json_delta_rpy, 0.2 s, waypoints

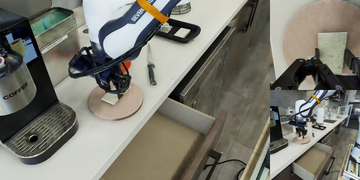R 541 186 236, -1 0 -100, 100 6 -1, 48. Camera 108 590 790, 47 -56 -68, -79 -61 -5

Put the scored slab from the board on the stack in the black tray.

{"arm": {"position": {"x": 1.3, "y": -69.6, "z": 41.8}, "rotation": {"roll": 0.2, "pitch": -0.2, "yaw": 0.1}, "grip": 0.11}}
